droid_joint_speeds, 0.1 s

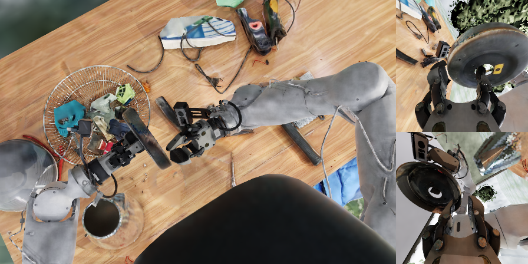R joints -11 -48 -36 -74 114 -22 69, 369 -56 252, 2 99 11, -58 10 -81, 31. L joints 51 -65 -44 -69 -25 -34 -52, 432 -14 278, 7 -100 0, -42 -3 91, 65. Camera 177 -7 1089, 23 -15 -96, -55 -84 0

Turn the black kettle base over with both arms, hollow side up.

[0.01, -0.11, 0.02, -0.06, 0.00, -0.02, -0.15, 0.75, 0.00, 0.00, 0.00, 0.00, 0.00, 0.00, 0.00, 0.80]
